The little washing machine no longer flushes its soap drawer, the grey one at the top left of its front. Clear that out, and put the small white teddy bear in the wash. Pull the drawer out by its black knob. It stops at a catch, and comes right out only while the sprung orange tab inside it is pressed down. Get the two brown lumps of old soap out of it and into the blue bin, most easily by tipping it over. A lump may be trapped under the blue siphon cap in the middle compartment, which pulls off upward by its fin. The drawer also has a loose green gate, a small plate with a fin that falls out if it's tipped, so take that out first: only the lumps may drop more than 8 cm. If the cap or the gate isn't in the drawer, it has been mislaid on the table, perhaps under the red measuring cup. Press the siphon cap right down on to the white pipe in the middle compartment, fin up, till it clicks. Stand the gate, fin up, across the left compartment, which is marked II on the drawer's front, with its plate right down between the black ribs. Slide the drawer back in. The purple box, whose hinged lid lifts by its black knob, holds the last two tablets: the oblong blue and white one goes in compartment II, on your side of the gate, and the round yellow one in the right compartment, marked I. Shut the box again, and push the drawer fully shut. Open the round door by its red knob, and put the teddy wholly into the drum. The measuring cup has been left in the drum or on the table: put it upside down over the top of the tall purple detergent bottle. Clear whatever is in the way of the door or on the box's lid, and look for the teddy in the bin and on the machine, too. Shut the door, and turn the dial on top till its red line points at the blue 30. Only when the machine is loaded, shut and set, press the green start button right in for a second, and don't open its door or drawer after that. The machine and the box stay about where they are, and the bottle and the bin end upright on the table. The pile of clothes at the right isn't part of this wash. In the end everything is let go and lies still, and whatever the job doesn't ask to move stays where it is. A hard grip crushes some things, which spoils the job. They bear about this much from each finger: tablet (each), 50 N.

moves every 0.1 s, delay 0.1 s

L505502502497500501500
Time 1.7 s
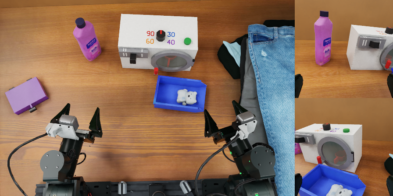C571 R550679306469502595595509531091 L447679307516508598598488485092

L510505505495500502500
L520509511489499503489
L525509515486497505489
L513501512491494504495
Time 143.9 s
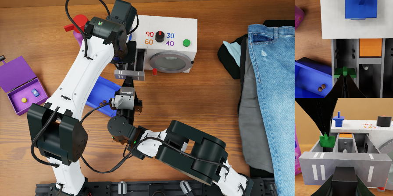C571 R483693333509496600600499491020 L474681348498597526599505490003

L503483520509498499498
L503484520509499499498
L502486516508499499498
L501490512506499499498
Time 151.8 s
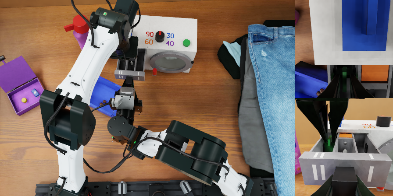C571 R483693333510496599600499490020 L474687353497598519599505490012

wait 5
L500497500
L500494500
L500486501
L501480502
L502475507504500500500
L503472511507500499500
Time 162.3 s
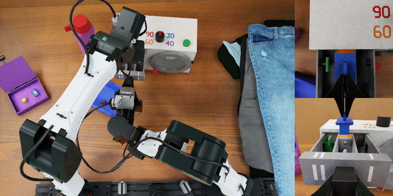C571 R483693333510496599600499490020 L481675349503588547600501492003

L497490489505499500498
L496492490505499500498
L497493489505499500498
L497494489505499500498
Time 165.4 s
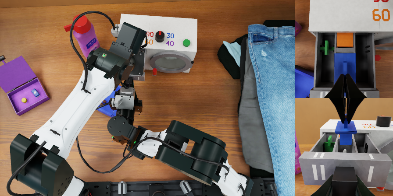C571 R483693333510496599600499490020 L480676343502586550600502493003

L498505498498500500498
L499506499498500501498
L499508500498500501498
L499511500497500501498
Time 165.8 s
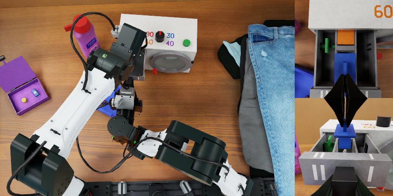C571 R483693333510496599600499490020 L480677342502587549600502493003

L500514500496500501498
L500517501495500502498
L500520501495500502498
L500522501494500502498
L500519501495500502498
L501520502495500502498
L501523504494500502498
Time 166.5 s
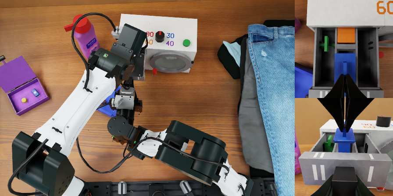C571 R483693333510496599600499490020 L480678342501588548600503493003

L501524504494500502498
L501523504494500502498
L502523503494501502498
L502523503494501502498
L502523503494501502498
L501523503494501502498
L501521501494501502498
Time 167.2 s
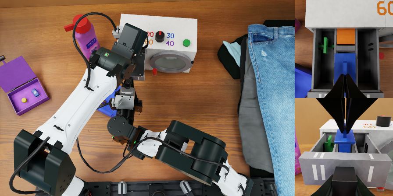C571 R483694333510496599600499490020 L481684344499590544600505493003

L501505498
L500496498
L500496498
L500496499
L500496499
L500496499
L500496499
L500496499
L500496499
L500496499
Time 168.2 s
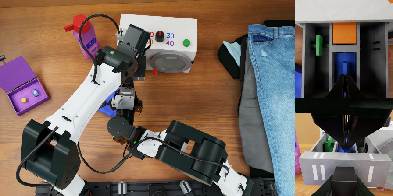C571 R483694333510496599600499490020 L481685344499590543600505492003

L500496500
L500496500
L501496500
L501496500
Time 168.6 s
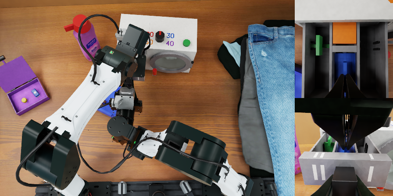C571 R483693333510496599600498490020 L481685344499590543600505492003

L501499500
L500502500
L500506500
L500510499
L500509499
L500509499
L500509500
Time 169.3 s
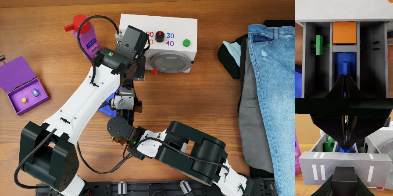C571 R483693333510496599600498490020 L481685343500590544600504492003

L500509500
L500509500
L500508499
L500507500
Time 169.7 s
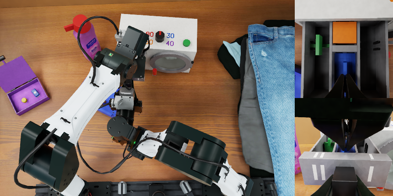C571 R483693333510496599600498490020 L481686343500590544600504492003

L500506500
L500505500
L500505500
L500505500
L500505500
L500505500
L500504500
L499504500
L499504500
L500504500
L500504500
L500504500
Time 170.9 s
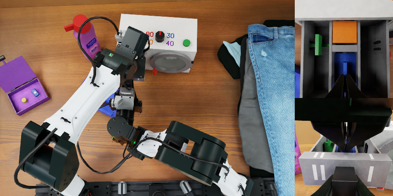C571 R483694333510496599600499490020 L481686343500590544600504492003

L500503500
L499503500
L500503499
L500503499
L499503499
L499503500
L499503499
L500503499
L500503499
L500503499499500500514
L499503500499500500509
L499501500500500500505
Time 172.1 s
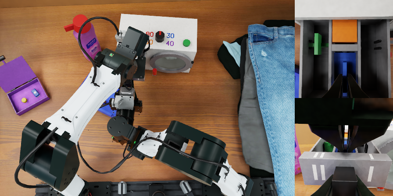C571 R483694333510496599600499490020 L481687344499590544600505492011

L500500499
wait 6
L500496499
L500492499
L499481499
L497470500500499499500
L485462501501497499500
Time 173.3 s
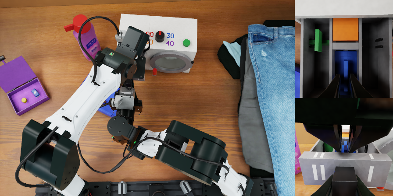C571 R483694333510496599600498490020 L480686342498591541599506492011

L473456503503494498500
L462461505505492497500
L449465507507489499500
L438468506508487503500
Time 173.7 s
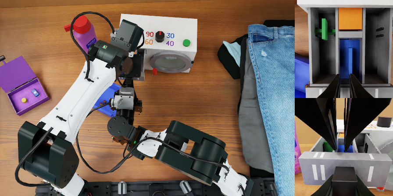C571 R483694333509496600600498491020 L470684340499595532600502499011

L446473502509490502506
L453480499508492501506
L455483500509492500500
L467478504511494500500
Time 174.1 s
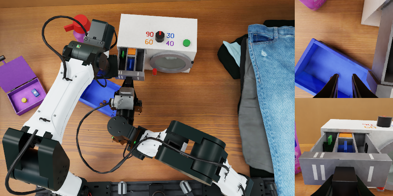C571 R483694333509496600600498491020 L456687338493596528600504508016

L469478503510495500500
L467479503511495499500
L459483503510493499500
L467480504510495500500
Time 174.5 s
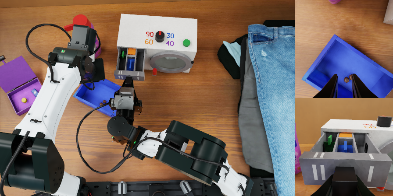C571 R483694333509496600600498491020 L443692335492596526599504516016

L469480504510495500506
L467482504510495500506
L459484503510493501500
L467481505510495502500
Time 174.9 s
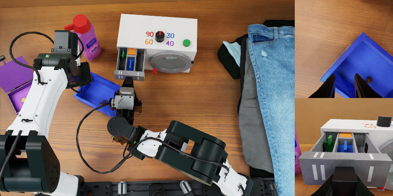C571 R483694333509496600600498491020 L432697333491597523597504523022

L468481505510496502500
L465483506510495502500
L458487504509493502500
L466484506509495502500
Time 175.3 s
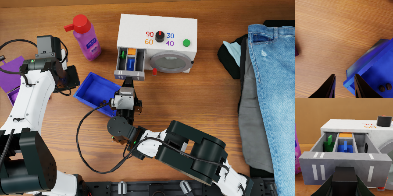C571 R483694333509496600600498491020 L423699331490597523596503529022

L467487506508496503505
L464491506507495503505
L457496504506494503500
L465495505505495503500
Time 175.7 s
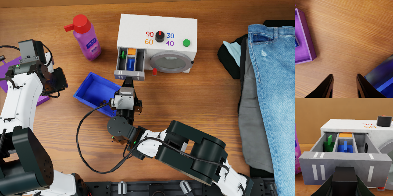C571 R483694333509496600600498491020 L413702329489597523593502536026

L465494505505495503500
L462495506505495503500
L455497505505494503500
L463492507506495504500
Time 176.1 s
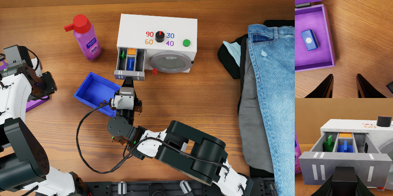C571 R483694333509496599600498491020 L401709326489598517590502543026

L465489510507496505505
L466486512507496505505
L464487511507496505500
L466484513507496506500
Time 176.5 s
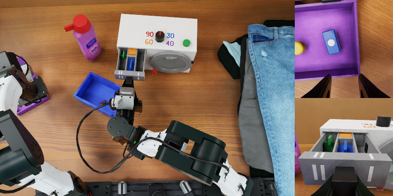C571 R483694333510496599600498490020 L395714323490598514588502547030

L468479516509497507500
L472476518509498507500
L474476518509498507500
L475476518508498507500
